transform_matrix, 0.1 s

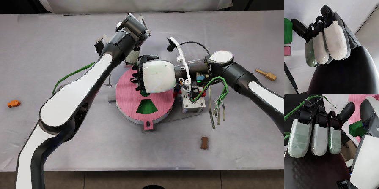R 479 16 115, 18 40 -90, 24 -90 -35, 9, tips 32 87 71, 37 55 74, 25 72 2, 41 69 -11, 56 66 -23. L 540 78 65, -48 -21 -85, 86 6 -50, 14, tips 29 -92 71, 31 -56 77, 11 -76 7, 25 -76 -5, 41 -76 -18. Camera 149 -4 856, 33 4 -94, 1 -100 -3
right matrix: 0.954 0.242 0.176 0.479 0.155 -0.903 0.400 0.016 0.255 -0.354 -0.900 0.115; gripper: 0.009; thumb: 0.032 0.087 0.071; index: 0.037 0.055 0.074; middle: 0.025 0.072 0.002; ring: 0.041 0.069 -0.011; little: 0.056 0.066 -0.023
left matrix: -0.161 0.862 -0.480 0.540 0.975 0.063 -0.212 0.078 -0.153 -0.502 -0.851 0.065; gripper: 0.014; thumb: 0.029 -0.092 0.071; index: 0.031 -0.056 0.077; middle: 0.011 -0.076 0.007; ring: 0.025 -0.076 -0.005; little: 0.041 -0.076 -0.018

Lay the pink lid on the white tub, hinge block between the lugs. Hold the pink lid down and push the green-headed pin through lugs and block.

right gripper: 0.007; index: 0.037 0.054 0.074
left matrix: -0.163 0.862 -0.479 0.540 0.975 0.066 -0.214 0.078 -0.153 -0.502 -0.851 0.065; gripper: 0.000; thumb: 0.029 -0.093 0.071
